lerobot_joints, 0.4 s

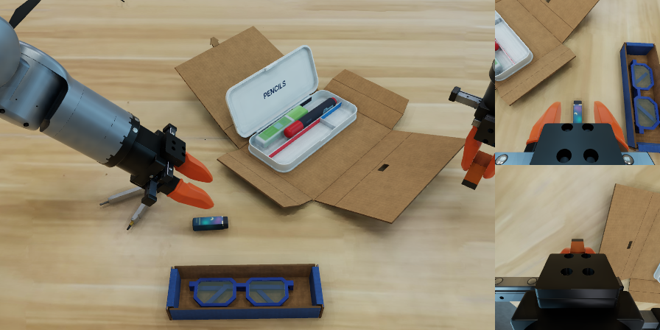R joints 28 113 -93 70 0 -117, 319 -241 129, 0 0 -100, 57 82 0, 17. L joints -26 110 -56 7 -35 48, 312 93 82, 8 -69 -72, -99 -11 0, 37. Camera -62 19 521, 69 4 -72, 4 -100 -1
{"right_j1.pos": 28.2, "right_j2.pos": 112.7, "right_j3.pos": -92.7, "right_j4.pos": 69.9, "right_j5.pos": -0.4, "right_j6.pos": -117.1, "right_grip.pos": 19, "left_j1.pos": -26.2, "left_j2.pos": 110.0, "left_j3.pos": -55.5, "left_j4.pos": 7.2, "left_j5.pos": -34.7, "left_j6.pos": 47.9, "left_grip.pos": 41}

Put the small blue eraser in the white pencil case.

{"right_j1.pos": 28.2, "right_j2.pos": 112.7, "right_j3.pos": -92.7, "right_j4.pos": 69.9, "right_j5.pos": -0.4, "right_j6.pos": -117.1, "right_grip.pos": 0, "left_j1.pos": -26.1, "left_j2.pos": 111.9, "left_j3.pos": -53.2, "left_j4.pos": 2.8, "left_j5.pos": -34.8, "left_j6.pos": 47.8, "left_grip.pos": 42}
